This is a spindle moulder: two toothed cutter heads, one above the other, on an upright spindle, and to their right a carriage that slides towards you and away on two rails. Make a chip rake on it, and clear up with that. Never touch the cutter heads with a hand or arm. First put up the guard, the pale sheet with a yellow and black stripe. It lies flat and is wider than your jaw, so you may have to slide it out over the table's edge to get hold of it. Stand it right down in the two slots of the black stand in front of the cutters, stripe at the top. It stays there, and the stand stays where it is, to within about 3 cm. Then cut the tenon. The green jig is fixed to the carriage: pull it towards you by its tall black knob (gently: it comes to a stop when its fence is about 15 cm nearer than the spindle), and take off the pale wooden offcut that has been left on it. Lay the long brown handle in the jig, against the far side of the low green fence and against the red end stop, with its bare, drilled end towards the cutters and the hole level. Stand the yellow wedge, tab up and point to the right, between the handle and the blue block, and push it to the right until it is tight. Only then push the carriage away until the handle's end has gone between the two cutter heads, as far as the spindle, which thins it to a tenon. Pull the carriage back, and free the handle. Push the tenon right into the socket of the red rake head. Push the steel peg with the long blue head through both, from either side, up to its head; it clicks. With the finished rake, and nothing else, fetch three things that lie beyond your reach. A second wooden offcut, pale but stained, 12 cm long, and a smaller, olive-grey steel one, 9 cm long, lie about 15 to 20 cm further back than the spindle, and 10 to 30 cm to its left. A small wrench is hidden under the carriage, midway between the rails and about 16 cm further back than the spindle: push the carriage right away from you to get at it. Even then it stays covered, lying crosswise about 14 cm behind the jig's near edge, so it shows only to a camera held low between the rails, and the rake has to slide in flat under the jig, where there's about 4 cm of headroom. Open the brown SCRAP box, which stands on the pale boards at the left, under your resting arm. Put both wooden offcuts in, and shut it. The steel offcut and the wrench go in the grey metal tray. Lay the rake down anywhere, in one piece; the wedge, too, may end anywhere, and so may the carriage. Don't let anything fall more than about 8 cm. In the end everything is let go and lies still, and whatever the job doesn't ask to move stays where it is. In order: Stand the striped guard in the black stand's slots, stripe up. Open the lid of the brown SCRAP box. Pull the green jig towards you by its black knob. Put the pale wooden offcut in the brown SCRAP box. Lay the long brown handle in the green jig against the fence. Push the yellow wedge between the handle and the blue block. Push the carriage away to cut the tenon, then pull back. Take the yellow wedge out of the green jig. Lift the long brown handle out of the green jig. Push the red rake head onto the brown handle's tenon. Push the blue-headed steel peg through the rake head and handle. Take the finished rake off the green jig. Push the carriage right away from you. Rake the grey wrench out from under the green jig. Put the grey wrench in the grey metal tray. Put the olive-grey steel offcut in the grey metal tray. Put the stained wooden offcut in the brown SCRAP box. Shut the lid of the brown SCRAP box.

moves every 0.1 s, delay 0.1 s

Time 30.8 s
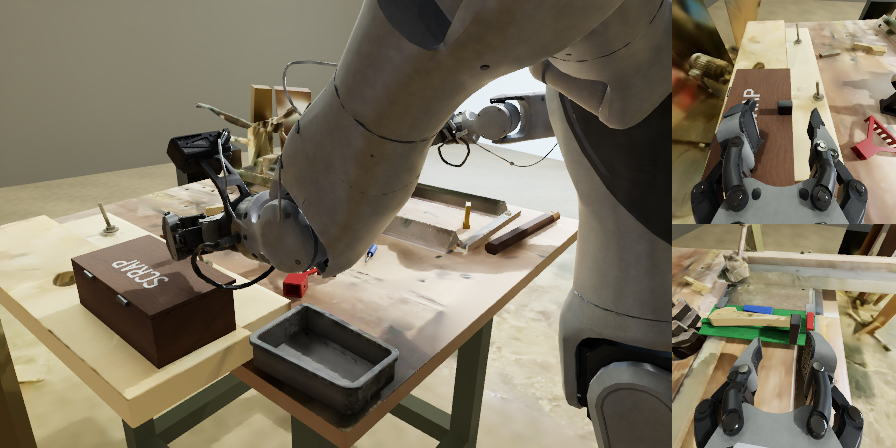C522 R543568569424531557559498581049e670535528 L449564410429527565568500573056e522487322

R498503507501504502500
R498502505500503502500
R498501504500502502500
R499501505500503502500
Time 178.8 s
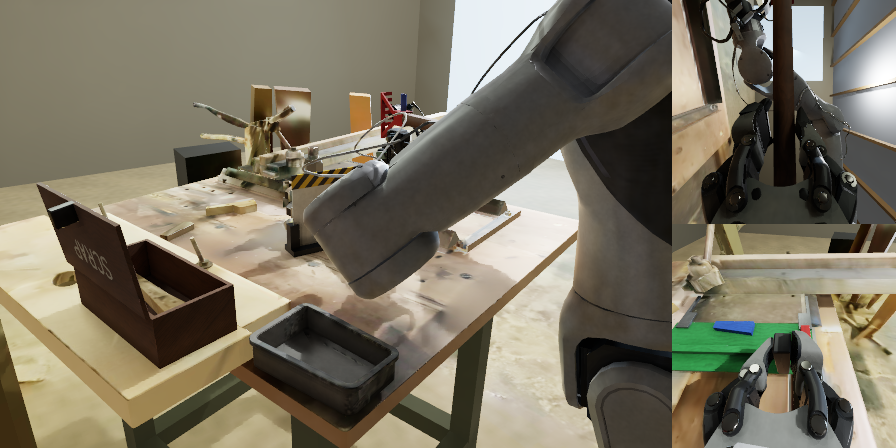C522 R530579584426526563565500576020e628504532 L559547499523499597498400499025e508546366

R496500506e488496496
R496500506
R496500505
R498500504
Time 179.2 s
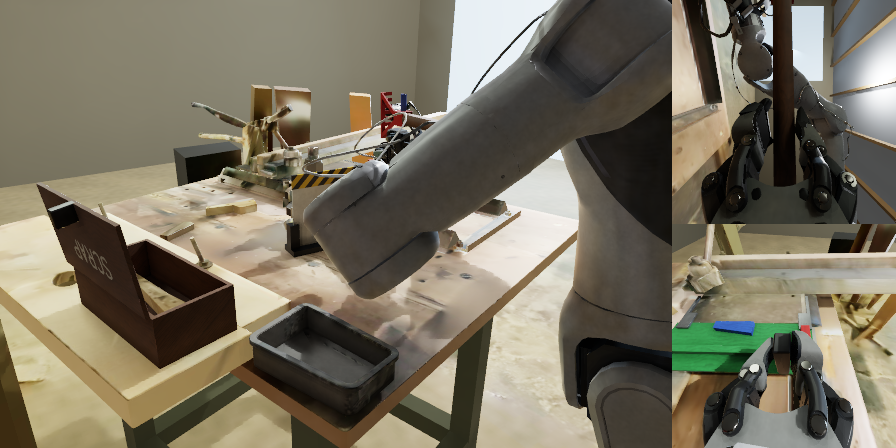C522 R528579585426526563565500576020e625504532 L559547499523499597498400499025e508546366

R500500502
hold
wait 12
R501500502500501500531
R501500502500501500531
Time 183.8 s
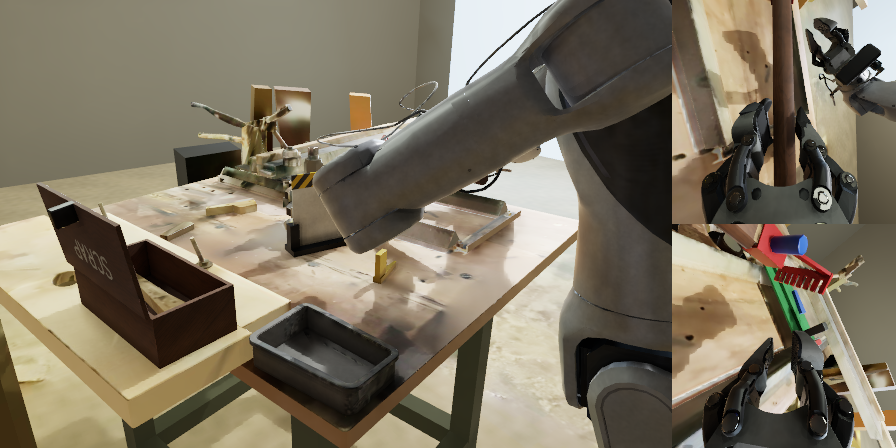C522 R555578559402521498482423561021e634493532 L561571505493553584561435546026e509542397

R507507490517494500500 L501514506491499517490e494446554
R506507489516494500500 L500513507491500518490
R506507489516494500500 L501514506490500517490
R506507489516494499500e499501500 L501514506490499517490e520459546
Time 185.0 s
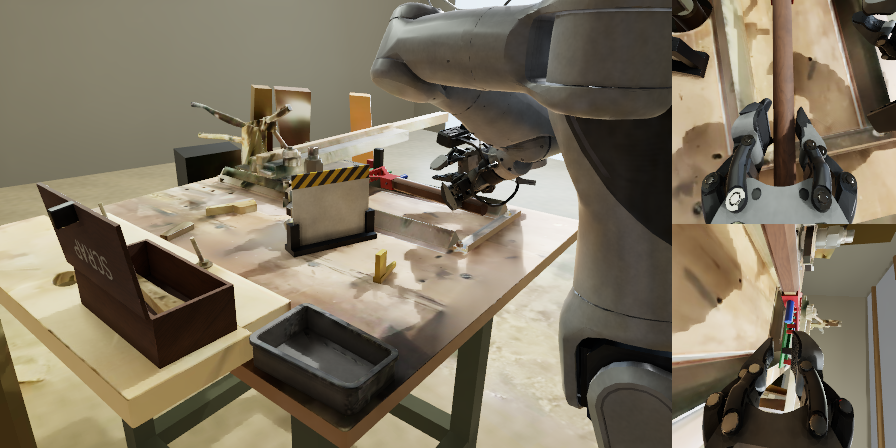C522 R560583550404524489476403499021e642496534 L563587509454565561578496563026e530507439

R502499498503500501500e519505502 L499503502498500504490e519480511
R502499499504500501500 L497498503
R503500497508498502500 L496499501
R503502494509496501500e514505501 L498500500e511483504
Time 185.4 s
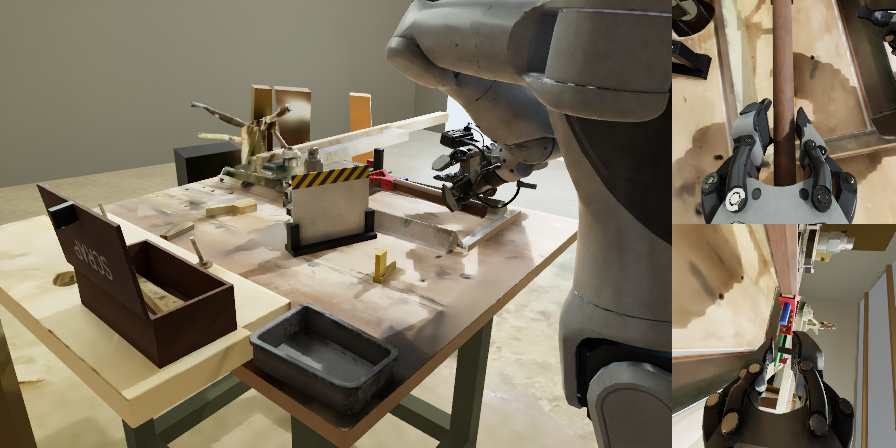C522 R561584549404524488477403489021e647497535 L563587510452564560578499563026e535501442

R503502496507498501500 Le515479506
R502501499503500501500 L497497502
R501501498 L496499501
R501501498 L498500500
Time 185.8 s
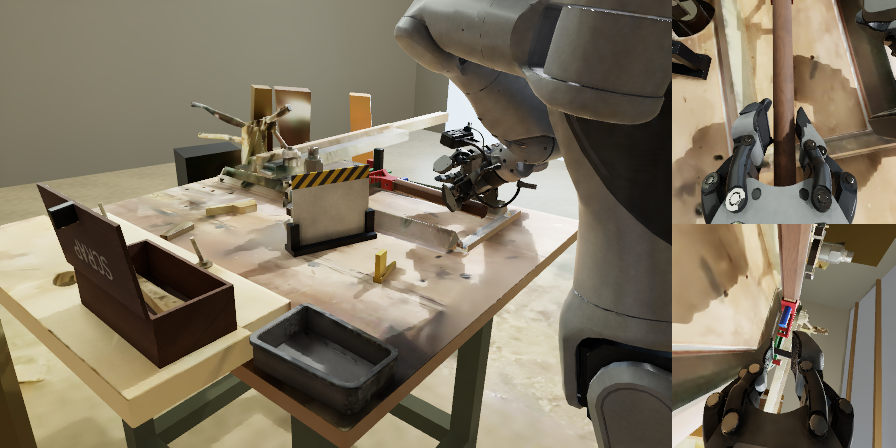C522 R561584548404524488478404483021e649497535 L563587510452564560578499562026e538497443

L498500500
L498500500
L498499500
L498499500
L498500500
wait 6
L498511501
L498522503
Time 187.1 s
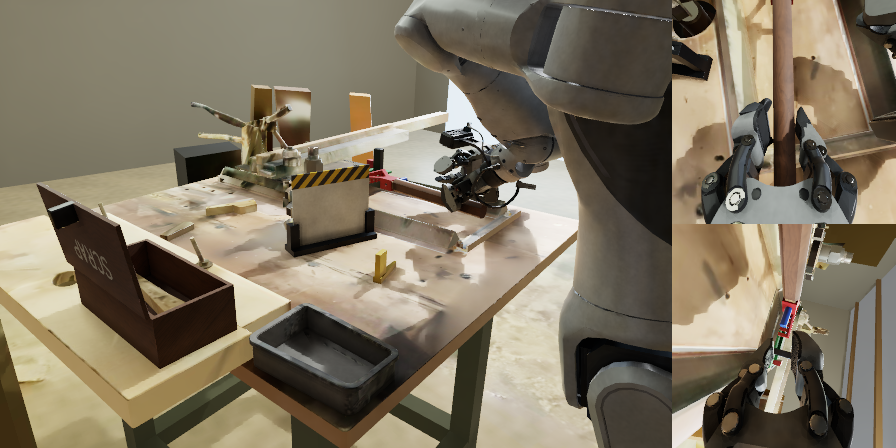C522 R562584548404524488478404483021e651498535 L562588510452564560578499563026e538499443

Re515505500 L498527503
Re520507500 L498526504499501500490
R500498503 L490517510
R500499502 L483509515
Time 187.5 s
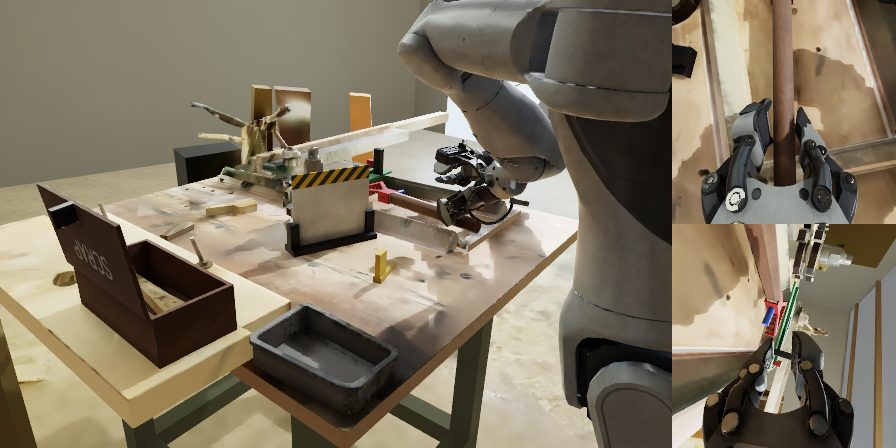C522 R562584547404524488478404483021e655500535 L561598512453565560579500561026e540504444

Re515506499 L478503520501500501490
Re519509499 L477502519
R501498503 L477501519501499501490
L476500520
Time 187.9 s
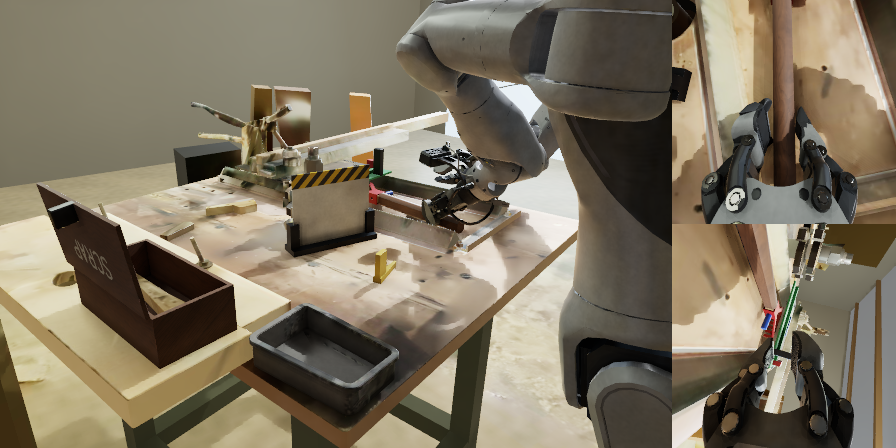C522 R561584548404524488478404483021e659502535 L552599520453564561579500561026e539504443

Re513507499 L475500520502500501490
Re516509498 L476499519
R501499502 L475499518
L474498519501499502490e496507498
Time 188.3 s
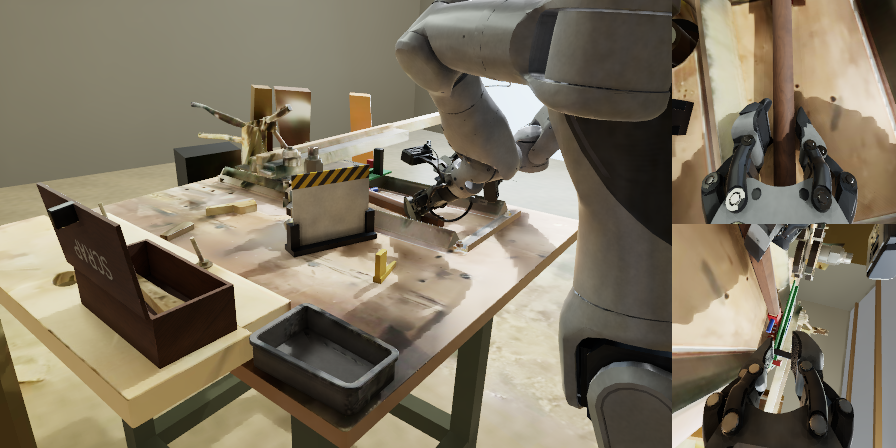C522 R562584548404524488479404483021e663504535 L543600528453563562579500561026e539505443

L475497520e496509498
Re508505499 L477500518
Re510506498 L477499519
L477500519
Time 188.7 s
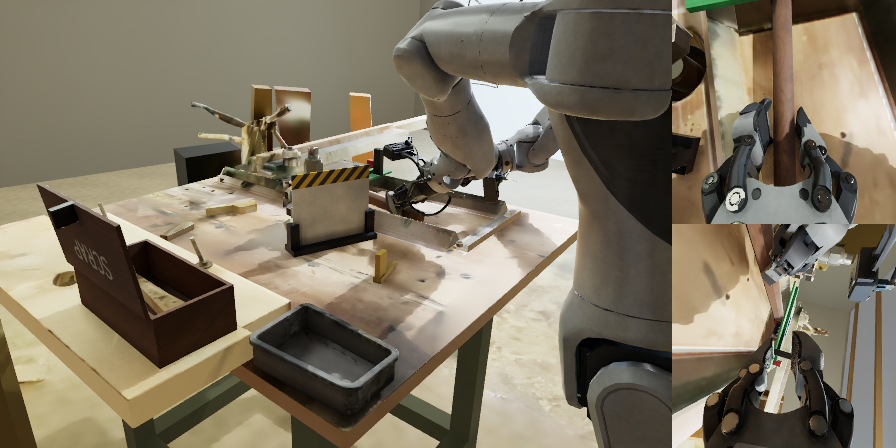C522 R562584548404524488478404483021e664505534 L533599536451562562579500562026e538508443

L478500519e500512499
L477499519e500515499
L477501518
L477500518
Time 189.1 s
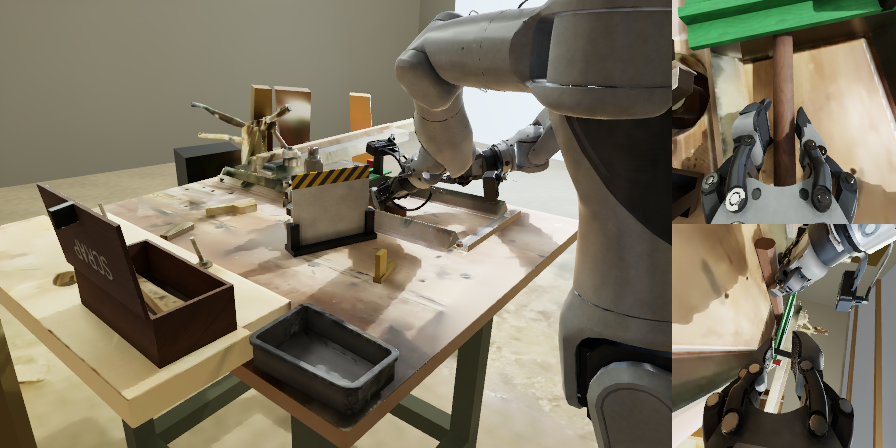C522 R562584548404524488478404483021e666506534 L524599544451562562579500562026e540511443

L487500511
Re505504499 L495500503499500499490
Re506504499 L502502500e496504498
L500500501498500499490e496505498
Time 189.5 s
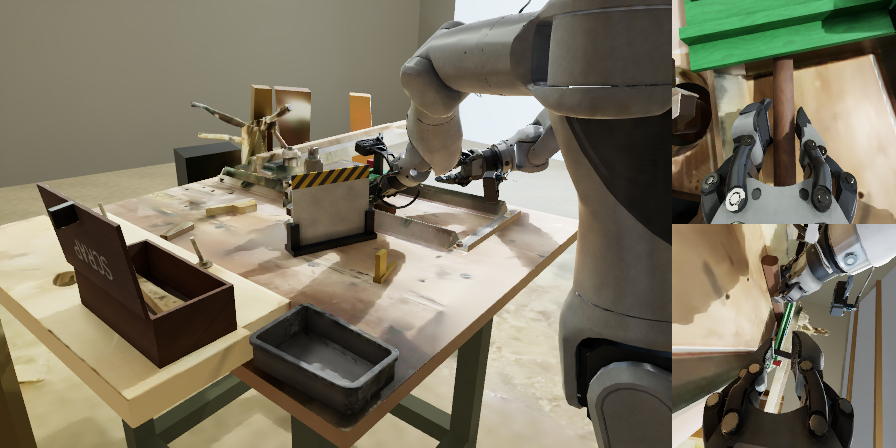C522 R562584548404524488478404483021e666507534 L521599547452562562579501561026e541514443

L500502500498499497490
L500501500498499497490
L506500494
L513499489
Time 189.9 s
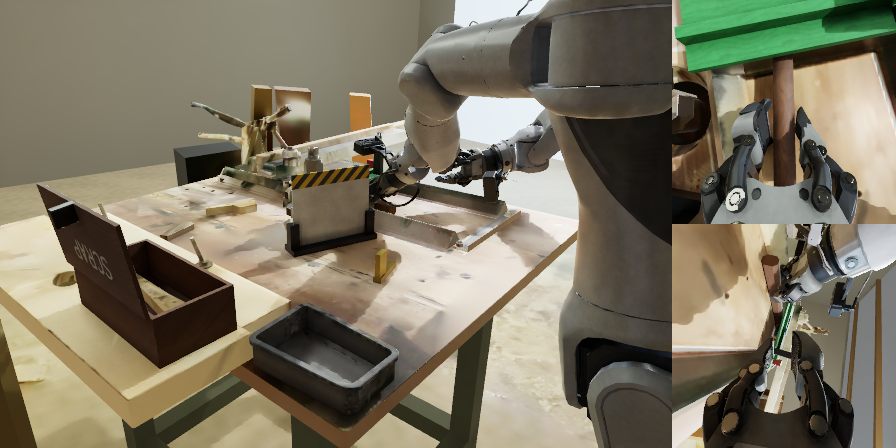C522 R562584548404524488478404483021e667507534 L521600546453565559578500562026e539514443

L518500486
L518499486
L518499486e488500494
L517498487e488501494
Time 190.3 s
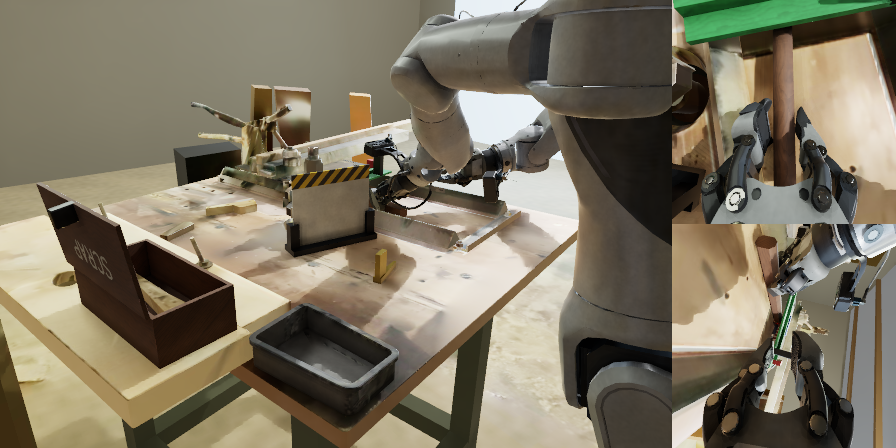C522 R562584548404524488478404483021e667507534 L528599540453565559579501562026e536512442

L518500487499500498490
L518501486
R500498502495503494524 L518498484
R500496504489506489524 L519498482
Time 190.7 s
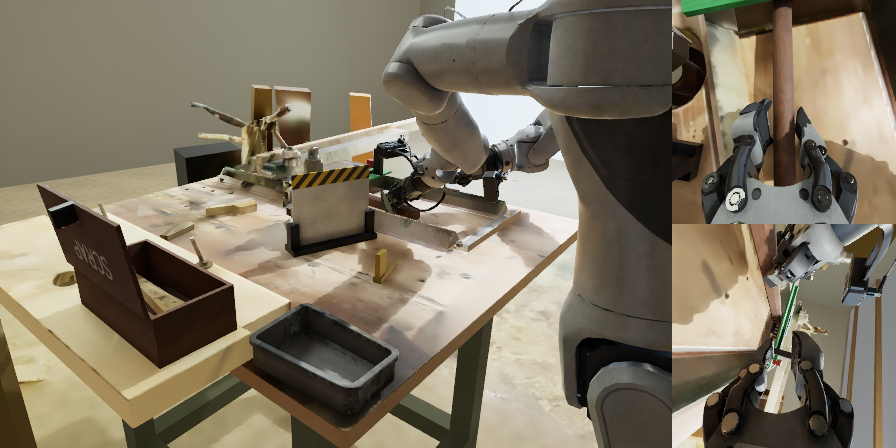C522 R562585548405529489473405486029e668506534 L534599534453566559578501562026e532512440

R499488506488508490515 L521498481499501498490
R499488506488508490500 L522499480e497493499
R499489505488507490500 L520499480e499491500
R498489505489507490500 L520497481499501500490
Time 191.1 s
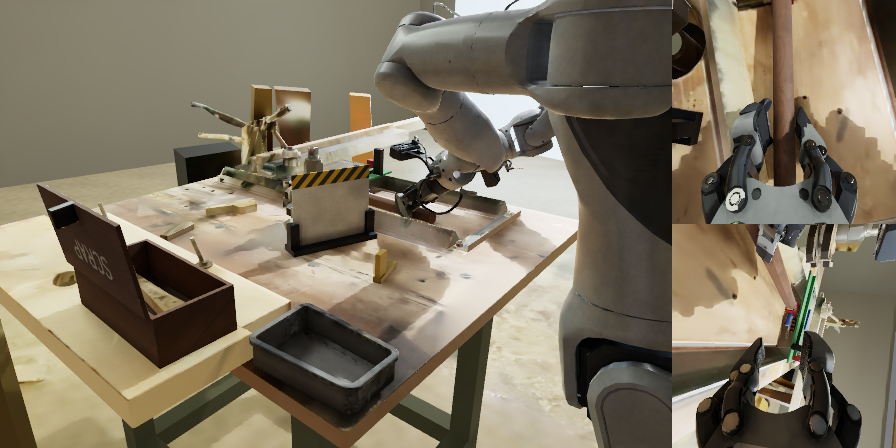C522 R562583550410543493456410508043e672501532 L542598526454567558578500562026e530511438

R498489505489507489500 L520497480
R498489505488507489500 L520497480498500498490
R498489506488507489500 L520498479498500498490e501490502
R497489506489507489500 L519495481499501499490
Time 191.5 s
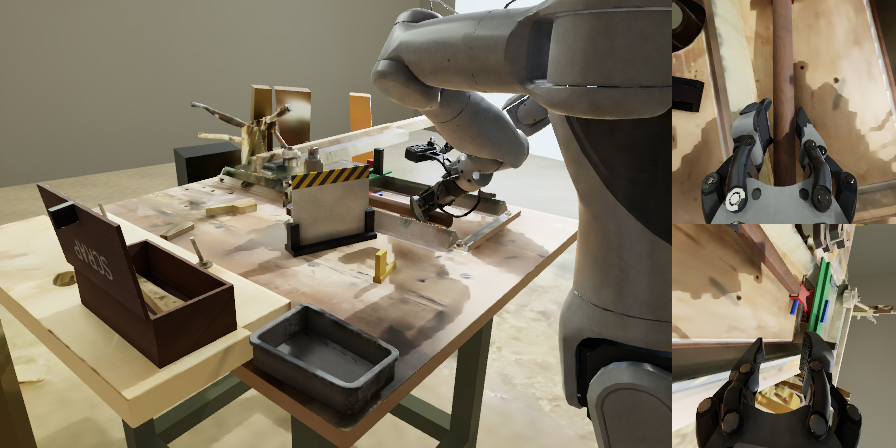C522 R563581551418557492443423530043e673497531 L550597517455569557578500562026e529510438

R497489507490507489500 L519496480498502499490
R497490507489507489500 L519496479
R497490507489507489500 L518495480499501499490e506483504
R498491508490507489500 L519496480498502498490e510479506
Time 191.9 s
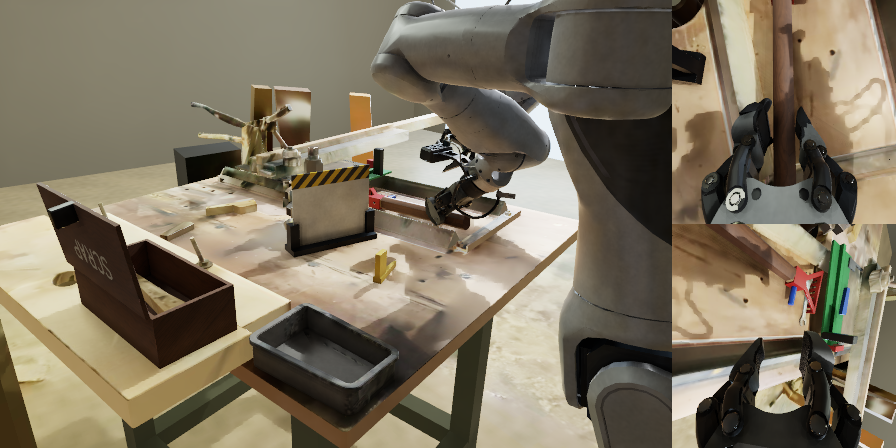C522 R563578553429569489436442550043e669493532 L558596509457571556579499562026e529507439

R498491507490507488500 L518494481
R498491507489507488500 L518495480
R497493506494504494500 L504487494501502501490e506476502
R497496505 L487478508503503502490e503465498
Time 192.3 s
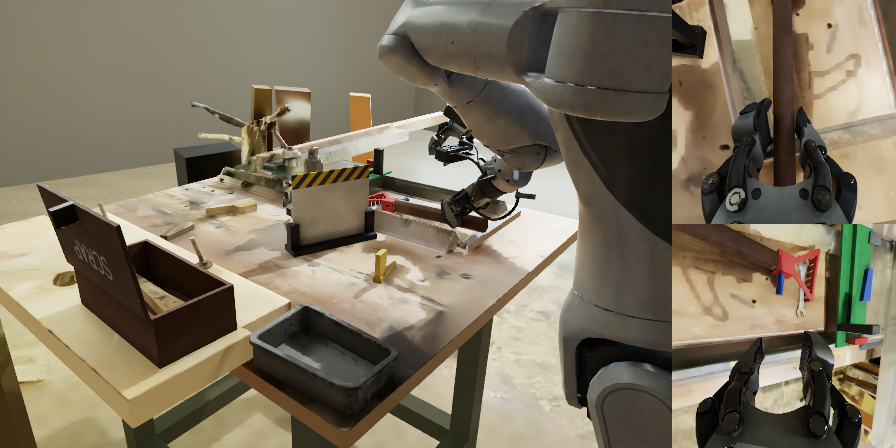C522 R563575555438577484434459562043e664489532 L563594502459572556580500560026e531500439

L479476514504503504490
L482475506504502503490
L483470500505502503490e498466491
L483465499505503504490e501460489
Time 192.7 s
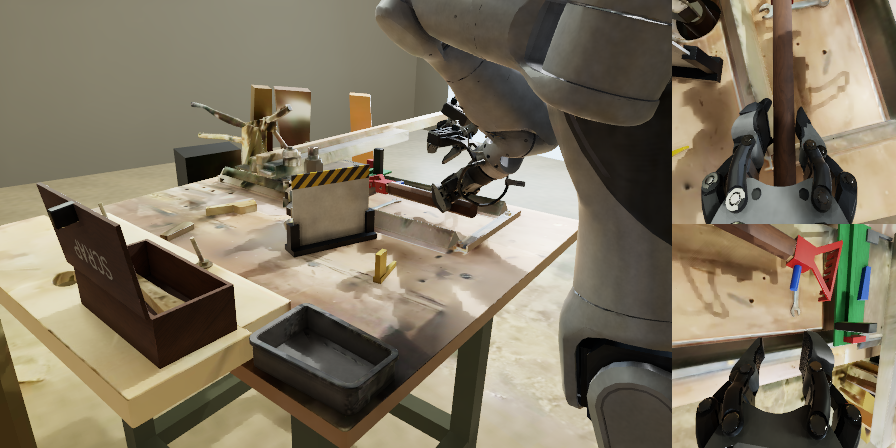C522 R563575555438577484434459563043e663489532 L556583505458567562582499557026e530488437

L479466500503503504490
L477468501502502502490
L478471501e500465482
L487480501501501500490e509469489
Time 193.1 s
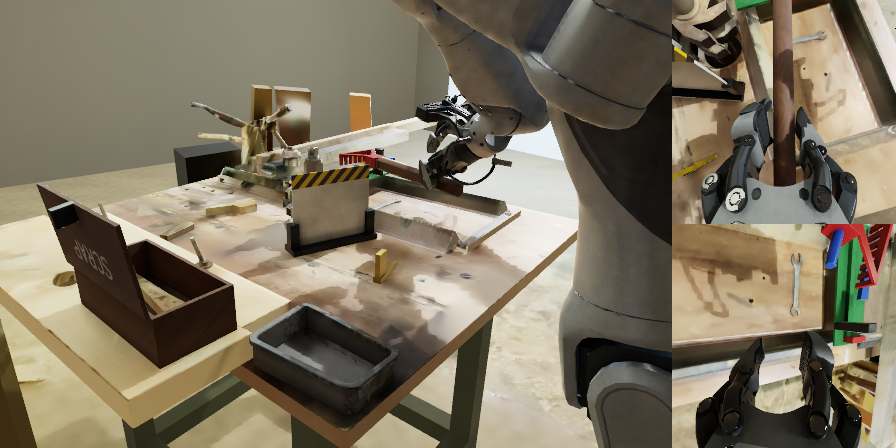C522 R563575556438577484434459563043e663488532 L548571505459564565584500554026e528476431

L487482501
L488484500501501501490
L488485500e506481490
L491488500501501501490e511481493
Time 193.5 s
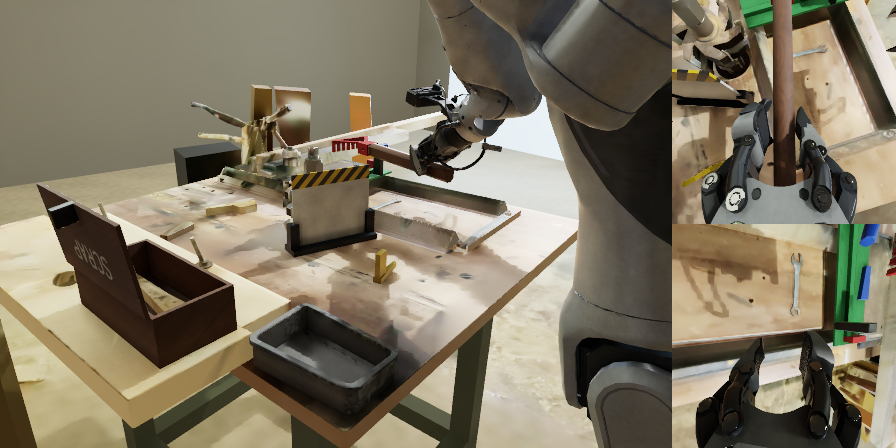C522 R563575556438577484434459563043e663488532 L543565505459563566585499553026e530467427

L492489500
L494492500
L495494500
L495494500e508490496
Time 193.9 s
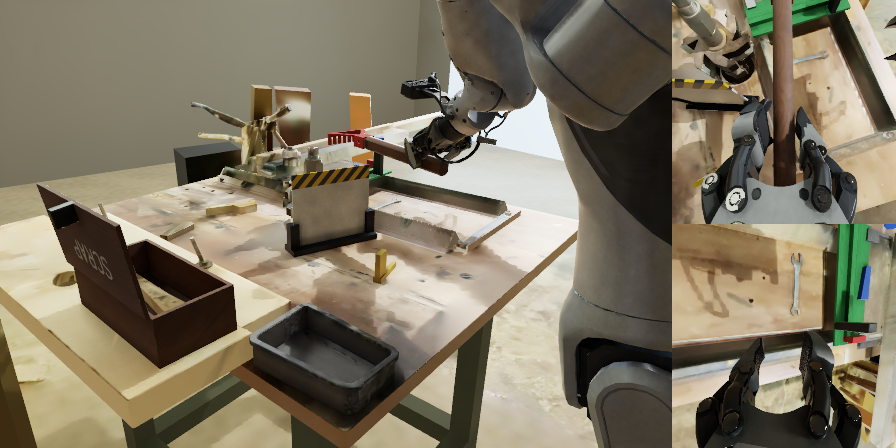C522 R563575556438577484434459563043e663488532 L541562505459562567585500552026e532462424

L495494500e509489496
L495494500
L496495500500501501490
L498497500
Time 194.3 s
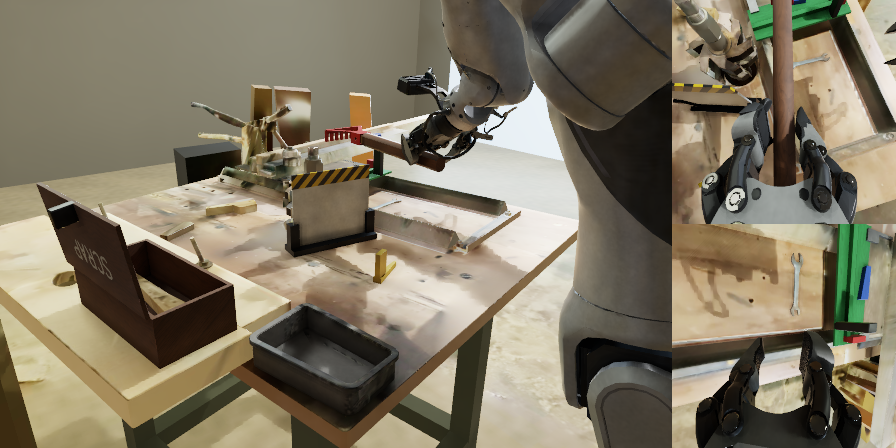C522 R563575556438577484434459563044e663488532 L539560505459562567586501552026e533460423

L499498500
hold
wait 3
L491488498
L481477496
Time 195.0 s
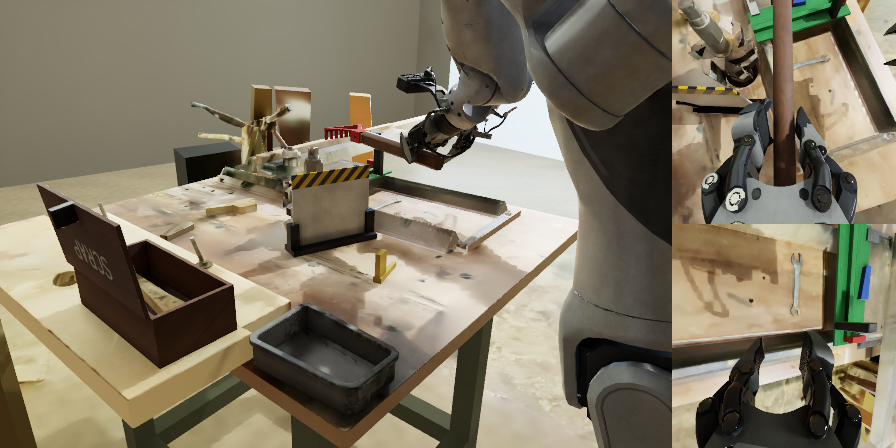C522 R563575556438577484434459563044e663488532 L538559504460563567586501551026e533458420

L476471497
L474480490501500500490
L471488483
L472493481
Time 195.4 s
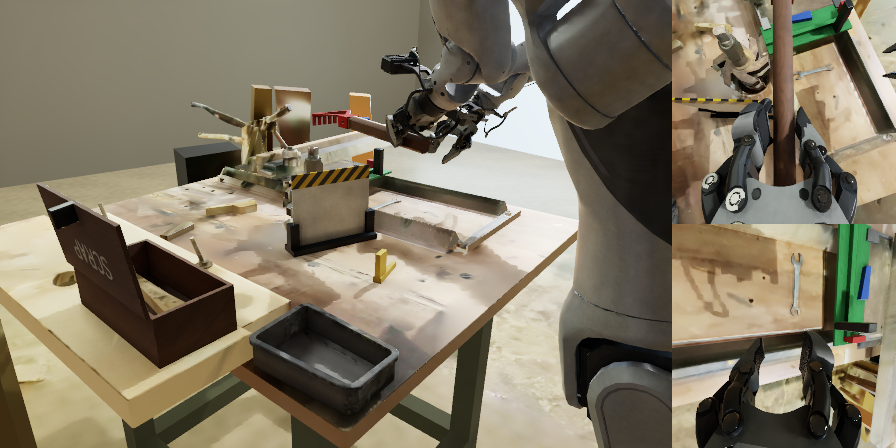C522 R563575556438577484434459563044e663488532 L528550501460562568586500551026e529452410

L473496481
L472498479
L470500476
L470500477e482502471
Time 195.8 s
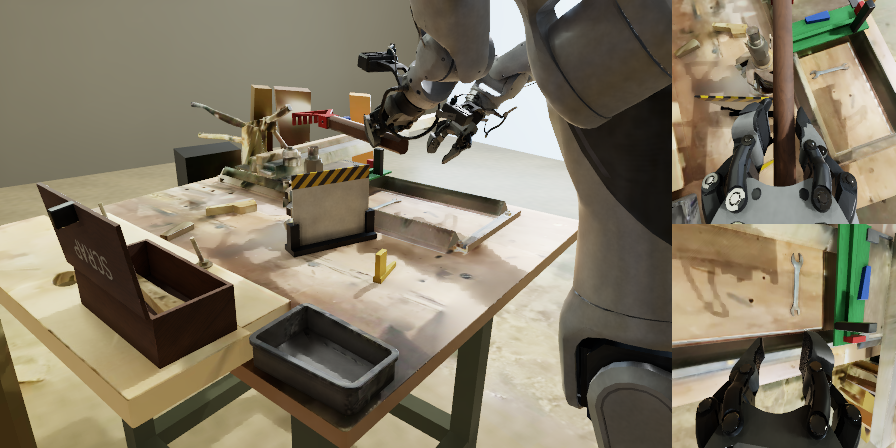C522 R563575556438577484434459563044e663488532 L517549493460562568586500551026e524451400

L470500477e482504470
L470502476
R493504499500503496500 L471501476
R485508498499506492500 L470500476
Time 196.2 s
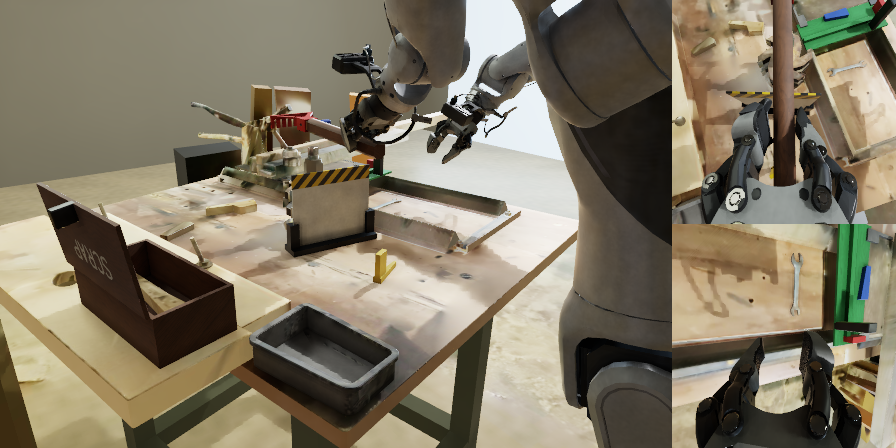C522 R562575556439578486435461565044e660488532 L505549483460562568586500551026e519451388

R481510495499506491500 L470500477
R481511496499506491500 L470500477e492505470
R482511496499506491500 L470500476e492506469
R482511496499505491500 L470500477
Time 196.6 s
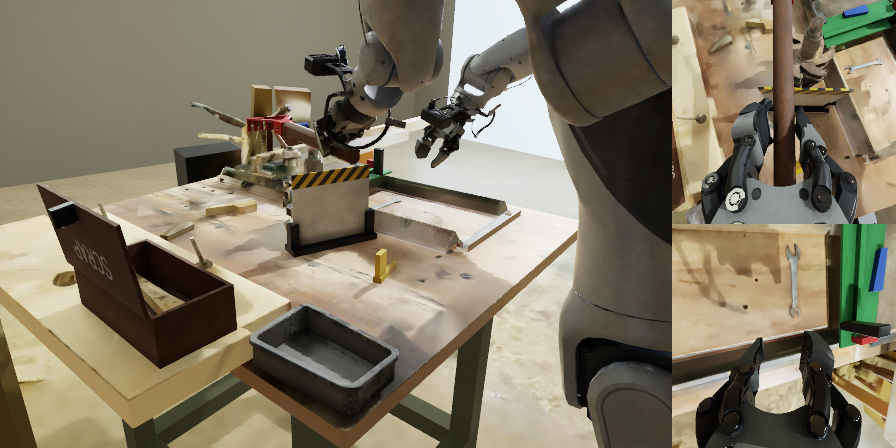C522 R555579555448585490438470572044e649486532 L494549474460562568586500551026e517451378

R482511495499505491500 L470500477
R481511496499506491500 L468499477
R481511496499506491500 L469499477
R479512496499507490500 L468503479500497500490e495509479
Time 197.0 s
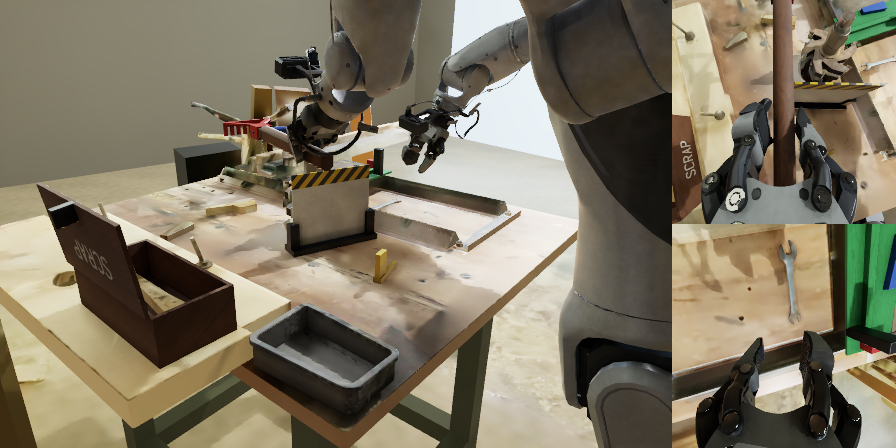C522 R547583555459591493442480579044e635486530 L482549465460562568586500550026e516453369

R477513495498508488500 L466507482500496500490e491512484
R482511495499505491500 L475507488501497500490
R480512496499505492500 L478515494500495499490
R478514496498508489500 L476522500499493499490
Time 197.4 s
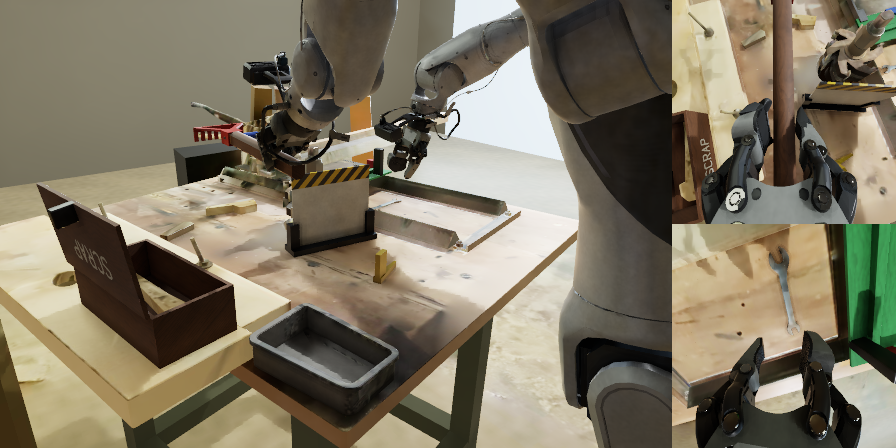C522 R540587554472596494449490585044e620489526 L471553460457562566584499555026e513457366

R481510496499505492500 L483518501499495499490
R483510495500504493500 L489520507499495499490
R484511498499507491500 L487526514499492499490
R480512495498506492500 L488529515499492499490
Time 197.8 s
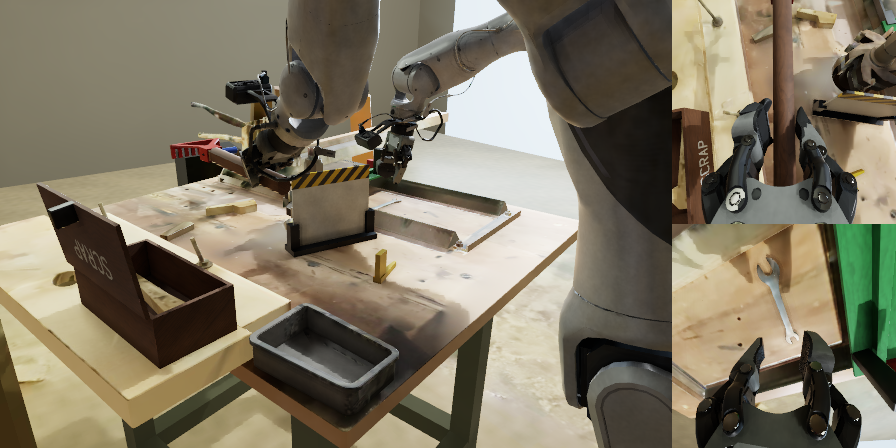C522 R533590553485599495457498590044e608497521 L464561463451563560577499564026e508462372

R487509496499503496500 L490530516499492499490e483526525
R495505497 L489531517498492499490e484528525
R500502499 L491529517499493499490
L495519511500495499490
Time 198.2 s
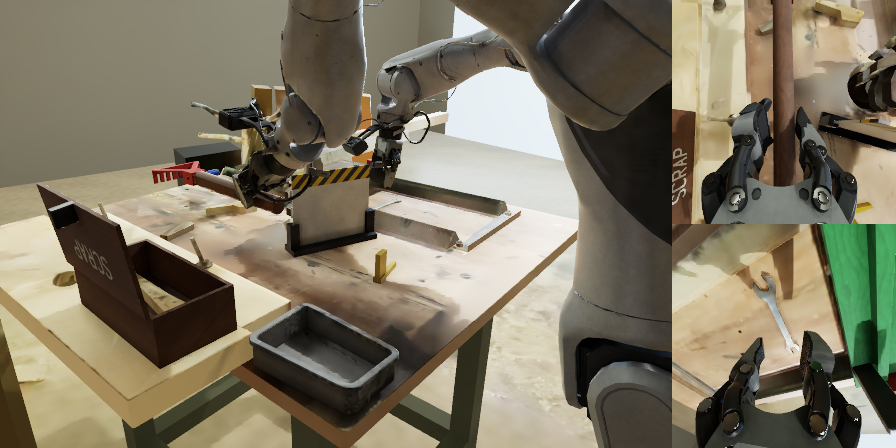C522 R530592552488599495459500591044e602504517 L459573469445564553569500572026e502471382

L496516509499496499490
L494515509499496500490
L495514509500496500490
L497513507500497499490
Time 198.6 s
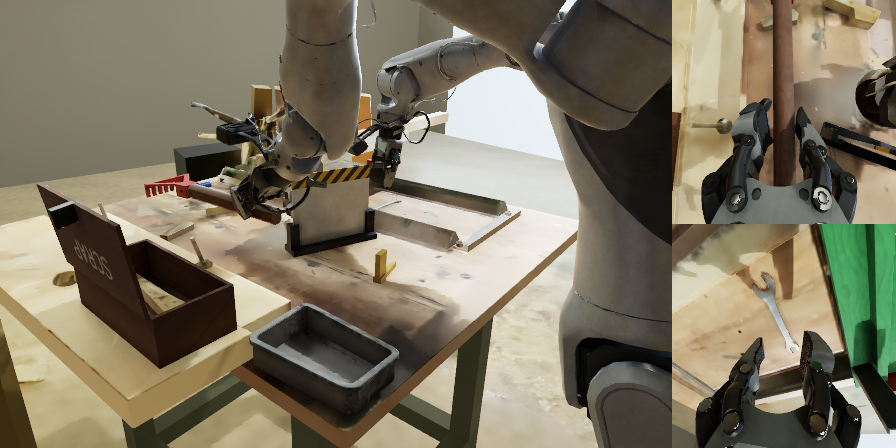C522 R530592552488599494459500591044e602504517 L457578472442565549564499576026e501477389

L497510506500498500490
L498508505499498500490
L498507504
L499505504500498500490
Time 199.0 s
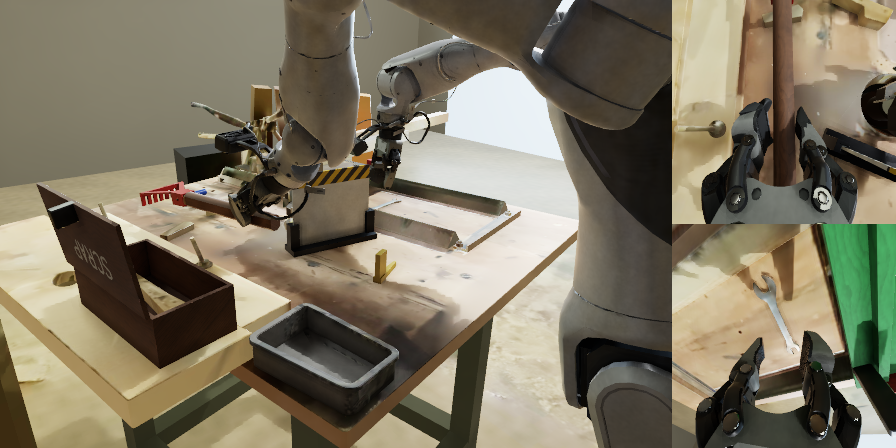C522 R530592552488599494459500591044e602504517 L456582474441566547562500578026e500480392

L498505503
L499506504
L499505504500499500490
L500503503
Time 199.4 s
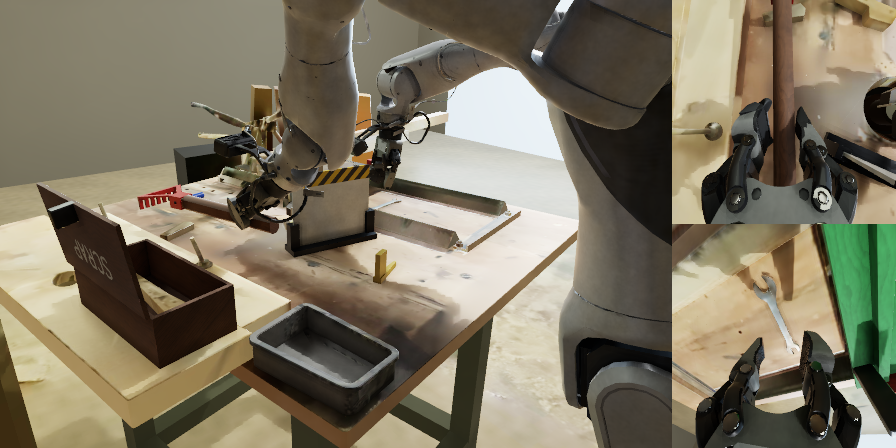C522 R530592552488599494459500591044e602504517 L455584475440566546560500580026e500481394

hold
hold
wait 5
R501515498 L496507504497500496490
R502530495 L491515507494500492490
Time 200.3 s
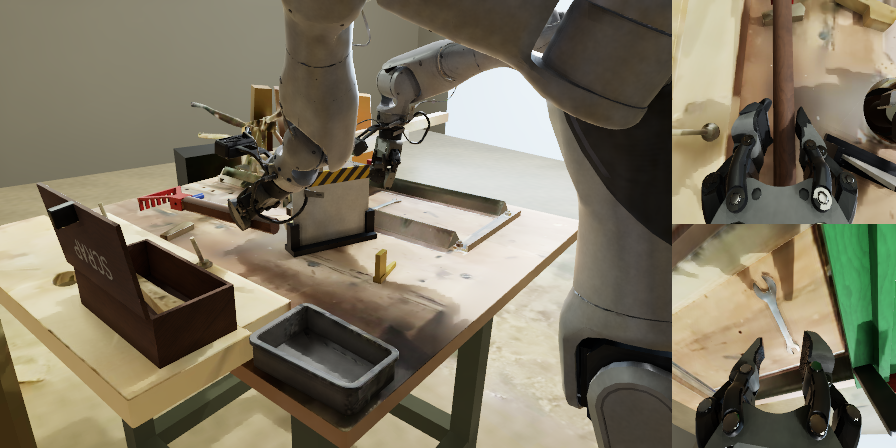C522 R530594552487599495459500591044e602506517 L455585475442568544560500580026e500482395

R503531494 L490512508495500494490
R501520496 L497511501497500497490
R499512499 L504513495498500498490
R499511499 L512510488
